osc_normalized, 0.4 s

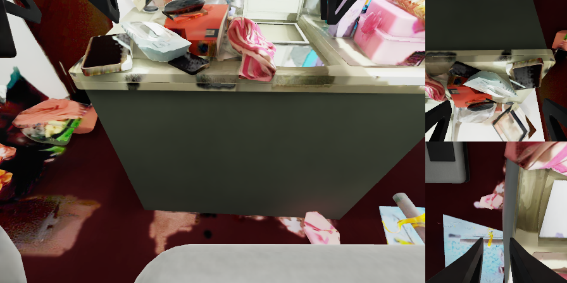R 462 -139 132, -3 0 -100, 100 0 -3, 26. L 334 217 168, 57 0 -82, 0 100 0, 89. Base. Camera 64 59 236, 70 0 -72, 0 -100 0

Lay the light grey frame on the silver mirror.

[0.000, 0.000, 0.000, 0.000, 0.000, 0.000, 0.43, 0.000, 0.000, 0.000, 0.000, 0.000, 0.000, -0.98, 0.123, -0.003, 0.000]
